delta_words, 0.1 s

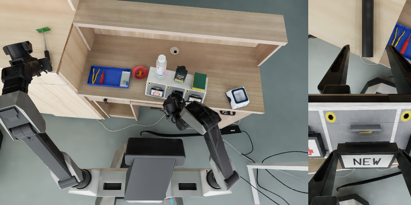R 138 937 353, 15 58 80, 98 1 -19, 76. L -497 705 431, -21 75 63, 95 0 31, 50. Camera 1018, 1 94 33, 100 -1 0

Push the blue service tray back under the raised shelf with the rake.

R right 1 down 5 away 6 tipaway 0 close 41 L open 1
